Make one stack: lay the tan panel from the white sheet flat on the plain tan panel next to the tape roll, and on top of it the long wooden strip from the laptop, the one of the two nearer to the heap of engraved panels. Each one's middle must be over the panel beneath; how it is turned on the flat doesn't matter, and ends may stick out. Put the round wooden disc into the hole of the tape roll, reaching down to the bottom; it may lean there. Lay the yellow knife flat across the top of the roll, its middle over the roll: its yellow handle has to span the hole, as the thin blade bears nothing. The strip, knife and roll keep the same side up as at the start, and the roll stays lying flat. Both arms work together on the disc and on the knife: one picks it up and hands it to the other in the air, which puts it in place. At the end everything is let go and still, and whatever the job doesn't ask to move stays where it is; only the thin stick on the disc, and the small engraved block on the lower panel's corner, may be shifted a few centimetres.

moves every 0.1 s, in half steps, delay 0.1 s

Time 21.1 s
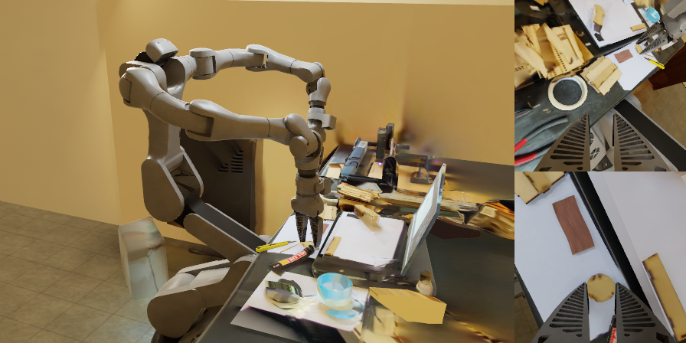C520 R543704637507600507571500430047e459608624 L551678738489583445424457451040e498571823

R499500503500500500489
R498500501500500500489
hold
hold
hold
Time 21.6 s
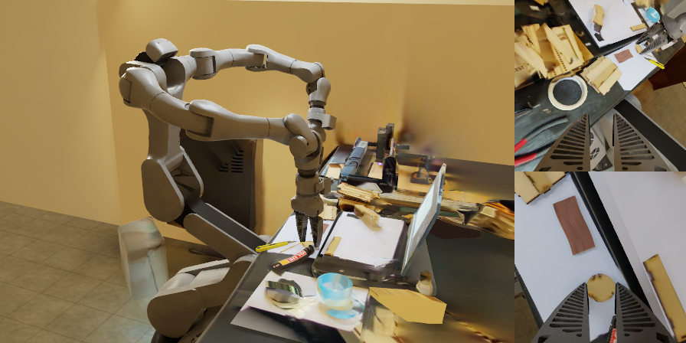C520 R543704637507600507572500430047e459608624 L551678738489583445424457451040e498571822

R501498504 L499500490501498504500
R504496505 L497500480500496506500
R512484515 L495502462501490508500
R518474526 L491506450500486511500
R518464538509494495490 L487510434500484517495
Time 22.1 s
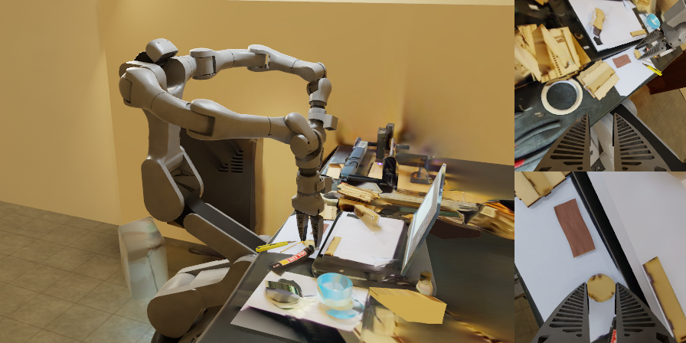C520 R544702640507600507572500430047e459607624 L550677730488581443431452446040e501572819

R515458548518488491490 L486512424500480519495
R509460556528480484490 L484512414501480521495
R501464563535476479490 L484514412502478523500
R489476563543472476490 L484514408500478523500
